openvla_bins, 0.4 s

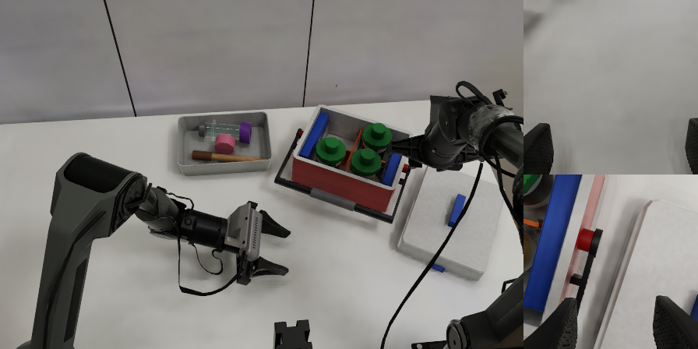R 309 -22 980, 5 28 96, 99 9 -8, 40. L 38 144 987, 90 30 30, -7 80 -59, 71. Camera 919, 0 -59 -81

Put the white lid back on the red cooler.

148 156 123 128 143 149 103 128 128 128 128 128 128 184
